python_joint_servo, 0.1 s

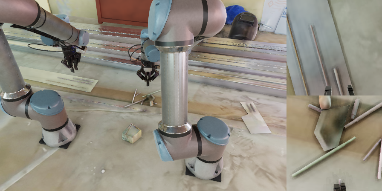R joints 114 -70 112 -131 -90 14, 435 3 37, -1 -1 -100, -18 98 0, 3. L joints 89 -88 127 -129 -90 110, 421 457 78, 0 0 -100, 94 -34 0, 24. Camera -533 -204 795, 74 18 -65, 23 -97 0
right.servo_j([1.985, -1.226, 1.959, -2.291, -1.569, 0.237])
right.gripper.move(0.003)
left.servo_j([1.557, -1.534, 2.219, -2.258, -1.565, 1.912])
left.gripper.move(0.024)

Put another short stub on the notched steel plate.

right.servo_j([1.984, -1.233, 1.954, -2.285, -1.569, 0.237])
right.gripper.move(0.000)
left.servo_j([1.552, -1.539, 2.217, -2.253, -1.565, 1.912])
